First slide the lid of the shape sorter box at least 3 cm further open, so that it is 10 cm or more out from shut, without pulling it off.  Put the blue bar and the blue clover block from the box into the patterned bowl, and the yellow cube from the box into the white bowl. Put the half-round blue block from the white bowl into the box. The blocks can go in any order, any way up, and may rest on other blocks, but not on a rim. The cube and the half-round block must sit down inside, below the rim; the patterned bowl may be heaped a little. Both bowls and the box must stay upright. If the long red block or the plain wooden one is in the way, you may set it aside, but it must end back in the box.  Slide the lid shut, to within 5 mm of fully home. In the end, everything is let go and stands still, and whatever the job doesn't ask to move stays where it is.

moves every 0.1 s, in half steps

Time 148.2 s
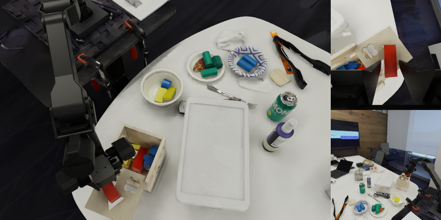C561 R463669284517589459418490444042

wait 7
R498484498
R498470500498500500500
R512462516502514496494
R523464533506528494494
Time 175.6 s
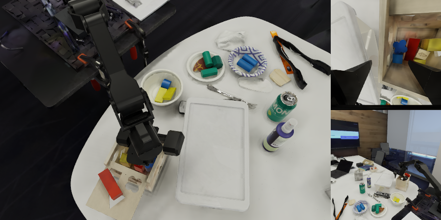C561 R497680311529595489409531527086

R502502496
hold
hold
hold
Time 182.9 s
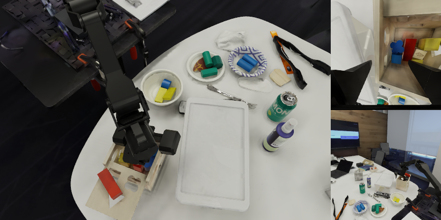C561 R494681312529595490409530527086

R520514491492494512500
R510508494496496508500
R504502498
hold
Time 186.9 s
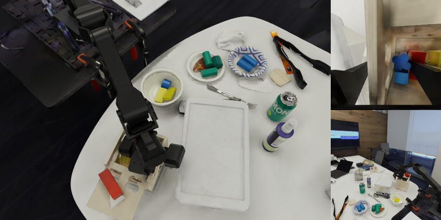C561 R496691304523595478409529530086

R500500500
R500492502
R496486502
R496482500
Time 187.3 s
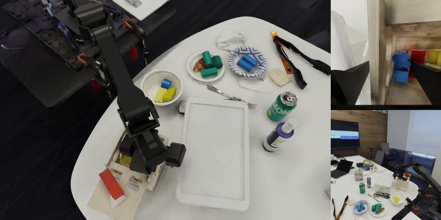C561 R496690305523595478409529529086

R498478498
R500476496498502502500
R502476496496502502500
R500482496
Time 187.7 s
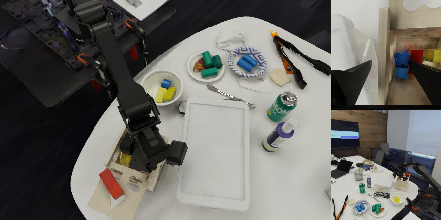C561 R497686304522595478409528530086

R498492498
hold
R496500498
R496498496
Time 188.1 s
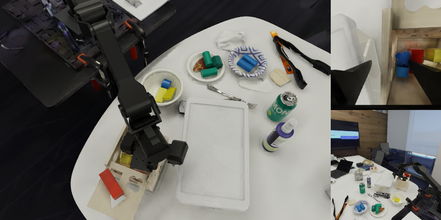C561 R497685304523595477409529529086

R496496496
R498496498
hold
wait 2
R492504500500500504500
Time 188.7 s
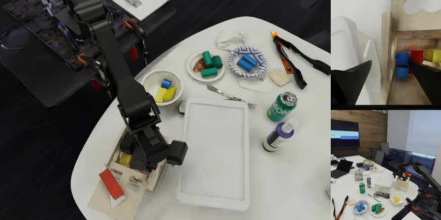C561 R497685304522595477409528530086

R484506500500500508500
R488518500500500508500
R498524500
R506522498500500496500
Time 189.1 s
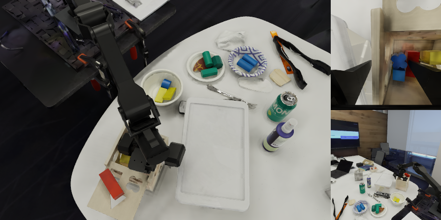C561 R495688304518595476408525530086

R510514498500498492500
R508512498
R504512500
R506506500
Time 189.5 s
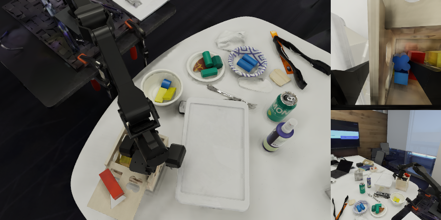C561 R496690304521595476409528529086

R506498498498500500500
R508488498
R506484500496500500500
R508476498
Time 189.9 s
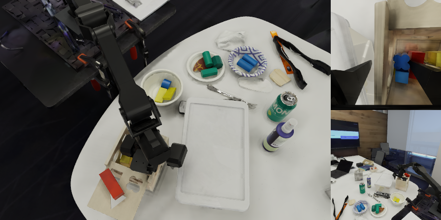C561 R497689303521595475408528529086

R508476500
R512474496496498496500
R512476496496498494500
R510480498498498494500
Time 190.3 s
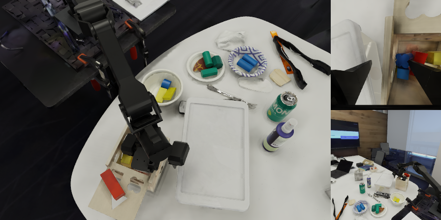C561 R498684303523593473409531528086

R508486500500498492500
R508490500
R504498500
hold
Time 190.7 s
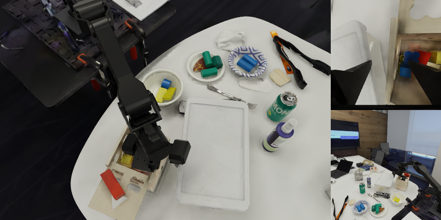C561 R500682303527593473410534527086

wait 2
R488506494498502508500
R474510489496504516500
R476518489494504514500
R484522492496502510500
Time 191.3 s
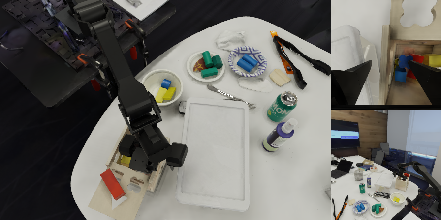C561 R496685301519594470408527528086

R494522496
R500514496
R506506500500500498500
R512502502500498496500
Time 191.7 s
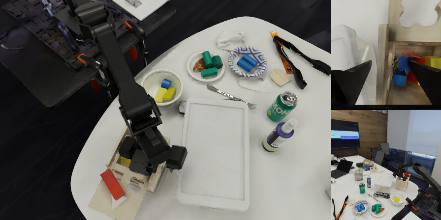C561 R496687300518594469408527528086

R514502506502498494500
R514500506502498494500
R514502506502498494500
R514502506502498494500
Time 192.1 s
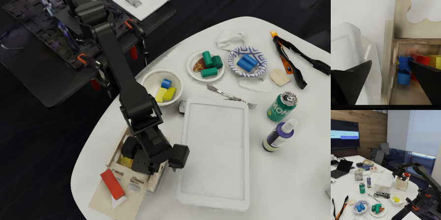C561 R498686300522593470409531527086

R508504504
R504504504
R502504504
R502504502
R500506504
R502504502
R502504502
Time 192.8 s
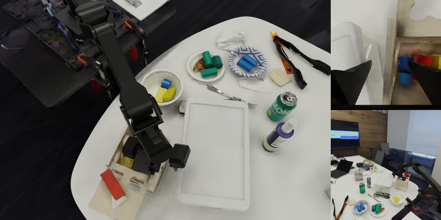C561 R499686301523593470409532527086

hold
hold
R498494500
R498484498
R492490488494500504500
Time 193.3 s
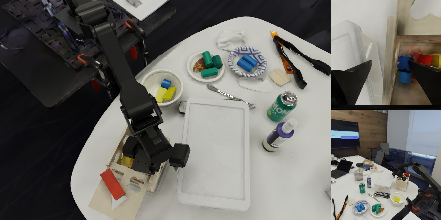C561 R499686301523593471409531527086

R487494476488500508500
R492502482490502504500
R500508492
R506506502500500496500
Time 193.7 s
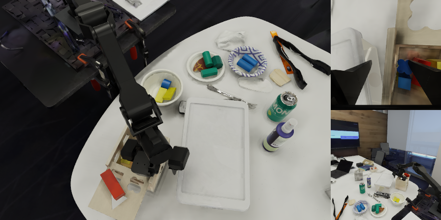C561 R498686298521592466409531526086

R506500504
R504502506504498498500
R502502506
R502492506
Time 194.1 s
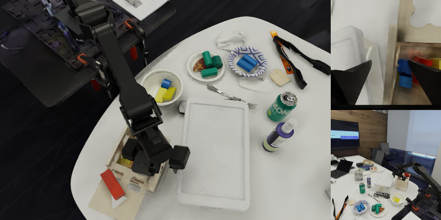C561 R499686299523592467409532526086

R500488506
R487494522510502506500
R473500533518504510500
R479498521512504506500
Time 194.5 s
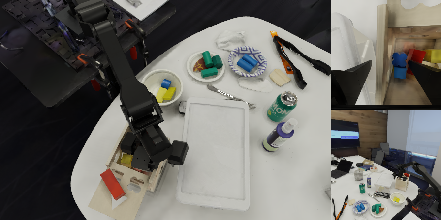C561 R496687305519595476408525529086

R492494504
R498490494
R498494496
R500492496
R498494496
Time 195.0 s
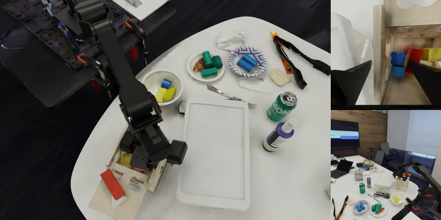C561 R496686305519595476408525530086

R500494496
hold
hold
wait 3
R502512498
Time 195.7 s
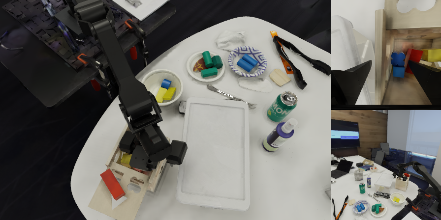C561 R496686305519595475408526530086

R504524500
R506524500502498498500
R510516498
R510512498500498496500
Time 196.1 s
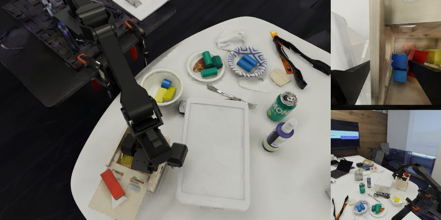C561 R497690304519595476408526530086

R508510500500500494500
R506508502
R504506502
R502506502
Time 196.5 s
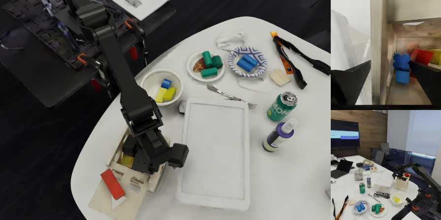C561 R498690304522594476409529530086

R502504502
R502504502
R502504502
R502504502
R500504502
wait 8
R502500500
R504498498498502500500
R504490498496502502500
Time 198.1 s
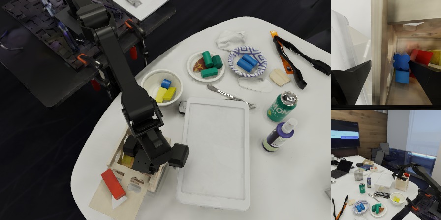C561 R498690304522594475409529530086

R502488500
R504484502
R502478498498500500500
R504474496498498494500
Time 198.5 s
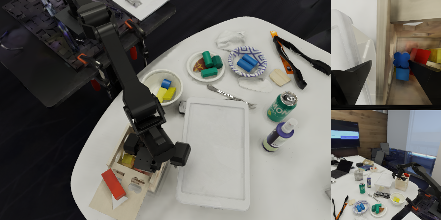C561 R499688304521594474409528530086

R504474494500498490500
R506476496502498486500
R506474494502498486500
R506482496500498490500
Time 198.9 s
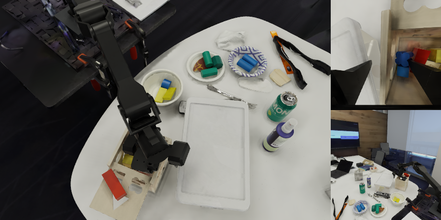C561 R500684303528593476411535530086

R502490498
R500496500
R500494498
R500496498
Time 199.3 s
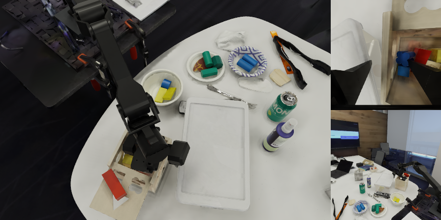C561 R500684303530592476412536530086

R500494496
hold
hold
hold
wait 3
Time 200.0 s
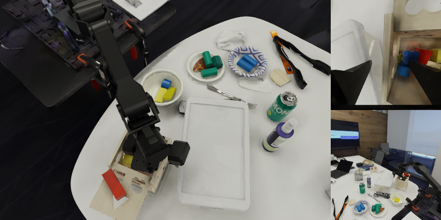C561 R500684303530592476412536530086

hold
hold
hold
R484504490492508516500
R469510477483516532500
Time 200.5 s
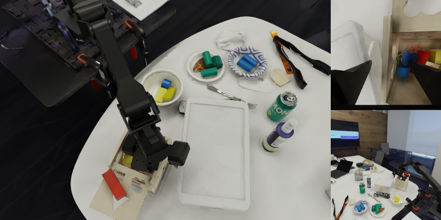C561 R499684302523593472410532530086

R470508485489512524500
R478504497502504506500
R484504508508498496500
R486500506508498496500
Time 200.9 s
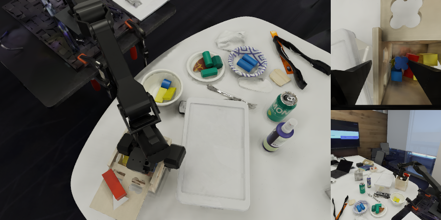C561 R494684301517594471409527533086

R484502506508498496500
R486502506508498498500
R488504504
R494502502
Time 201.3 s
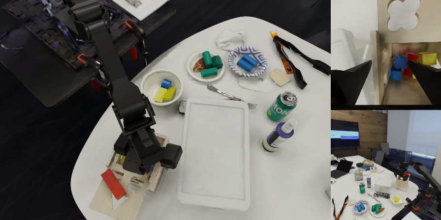C561 R493684302519595475410527533086

R496504502
hold
hold
R498506502
R498504500
R498504500
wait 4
R494500502502500498500
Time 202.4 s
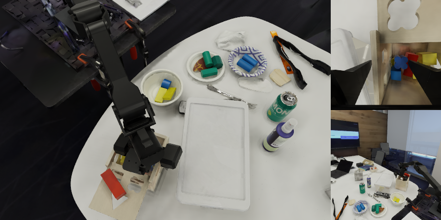C561 R493684302519595475410527533086

R488498506504498496500
R500502502500492500500
R516506498494488504500
R520510499494490504500
